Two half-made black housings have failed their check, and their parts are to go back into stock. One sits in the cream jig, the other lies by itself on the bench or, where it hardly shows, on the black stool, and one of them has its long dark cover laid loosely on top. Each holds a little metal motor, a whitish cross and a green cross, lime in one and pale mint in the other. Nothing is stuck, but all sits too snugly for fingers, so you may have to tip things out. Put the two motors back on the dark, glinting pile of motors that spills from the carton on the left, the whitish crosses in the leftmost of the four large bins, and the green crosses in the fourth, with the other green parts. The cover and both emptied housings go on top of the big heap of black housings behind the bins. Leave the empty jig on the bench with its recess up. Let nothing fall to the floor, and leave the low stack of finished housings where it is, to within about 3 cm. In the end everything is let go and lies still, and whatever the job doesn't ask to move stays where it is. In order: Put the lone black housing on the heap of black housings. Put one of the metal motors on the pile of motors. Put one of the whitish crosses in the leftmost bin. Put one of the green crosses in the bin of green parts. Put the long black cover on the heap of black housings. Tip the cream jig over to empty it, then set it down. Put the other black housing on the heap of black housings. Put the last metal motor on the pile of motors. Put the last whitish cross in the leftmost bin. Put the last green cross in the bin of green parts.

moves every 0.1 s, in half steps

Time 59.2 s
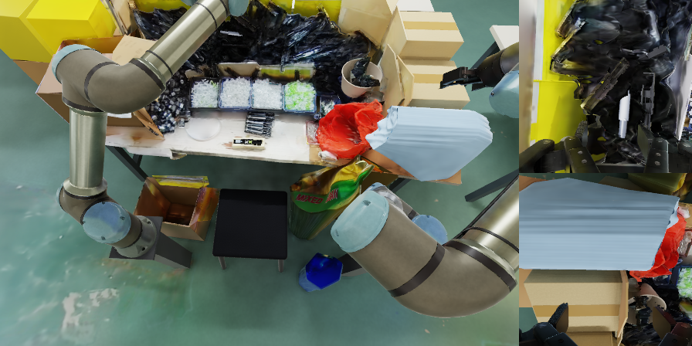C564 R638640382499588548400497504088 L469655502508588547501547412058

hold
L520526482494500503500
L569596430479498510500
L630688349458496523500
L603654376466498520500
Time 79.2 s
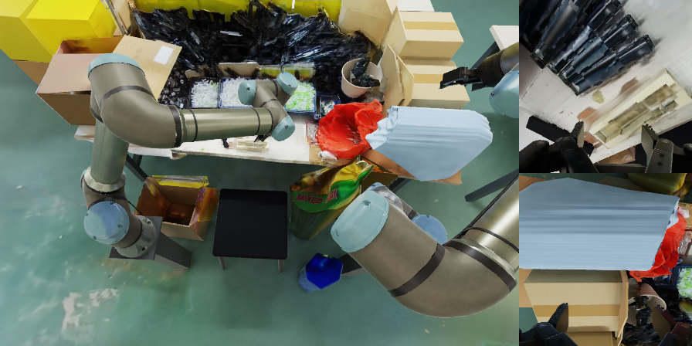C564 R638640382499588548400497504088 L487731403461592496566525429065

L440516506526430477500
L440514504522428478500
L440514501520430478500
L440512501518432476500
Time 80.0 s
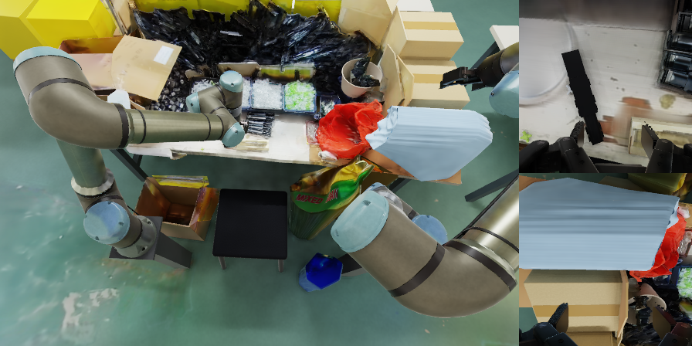C564 R638640382499588548400497504088 L467735403492600498599508506065

L459504492504458485500
L465504492505464487500
L473502493503474492500
L483502496502484496500
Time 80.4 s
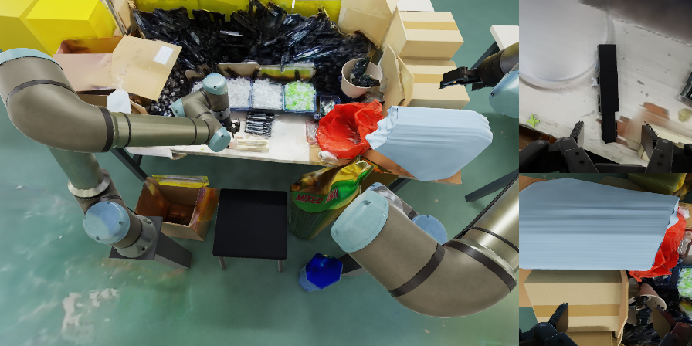C564 R638640382499588548400497504088 L461735401499600500596501527065

L492502499500494498500
hold
hold
hold
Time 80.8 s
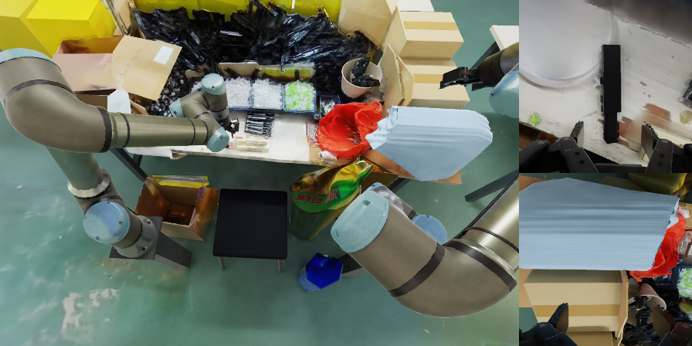C564 R638640382499588548400497504088 L461735401500600500596500529065

hold
L500510498500500500471
L502520498500500500471
L504528498500500500472
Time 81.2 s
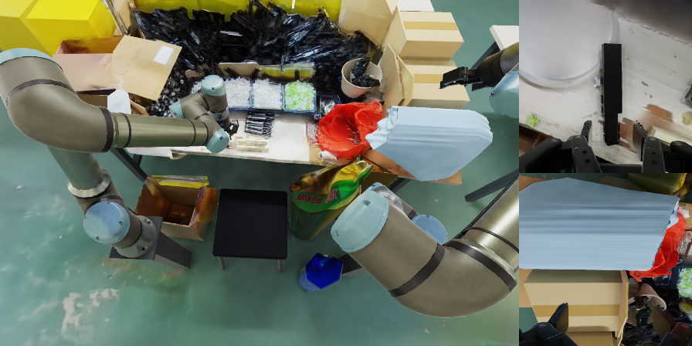C564 R638640382499588548400497504088 L460736401500600500596500529048

L504528498500500500488
L502526498
L500526500
L500522500
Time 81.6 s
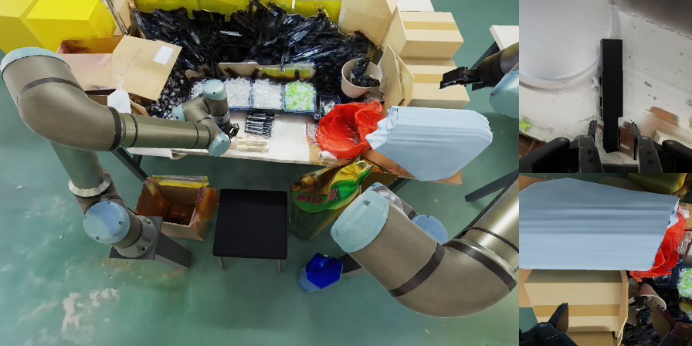C564 R638640382499588548400497504088 L461741401500600500596499529036

L500516500
L500510500498500502464
L500506500498500502464
L500504500500500500465
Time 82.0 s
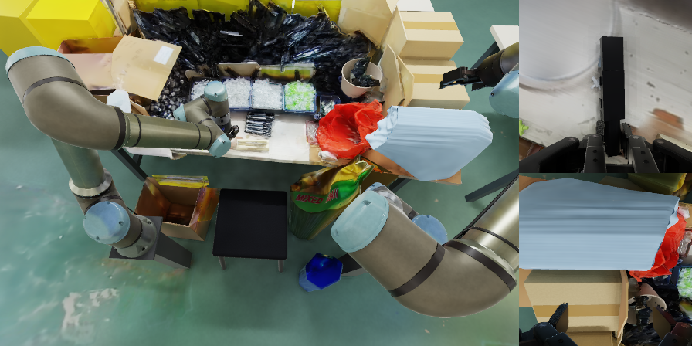C564 R638640382499588548400497504088 L461743401500600500596501529021

L500500500500500500479
L500502500500500500479
L500500498500500500479
L505464513502492498490
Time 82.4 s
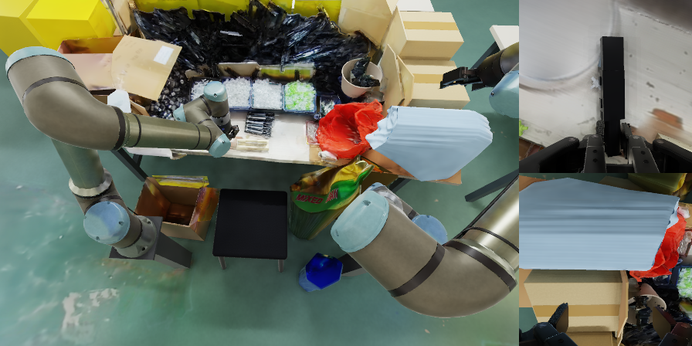C564 R638640382499588548400497504088 L461743401500600500596500529021

L507426525504484498490
L514402551508470495490
L515408561509464493490
L517414569509458491490
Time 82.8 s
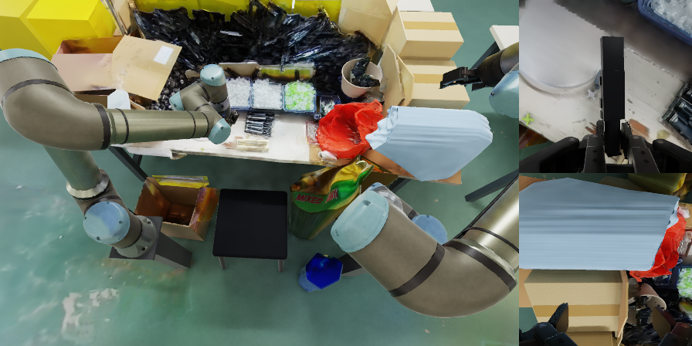C564 R638640382499588548400497504088 L463727410503600505589495546021

L517412569509458491490
L517414569511458493490
L517412569511458493490
L511444545508474495490
